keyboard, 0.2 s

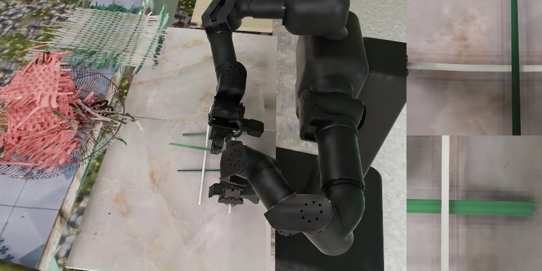R 41 1073 826, -17 98 1, -9 0 -100, 11. L 84 1075 621, 2 98 21, 100 0 -9, 5. Camera 1110, 0 77 64, 100 0 0

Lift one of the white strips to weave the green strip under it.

R> d16 f5 s1 l2 x11 L> f2 x5
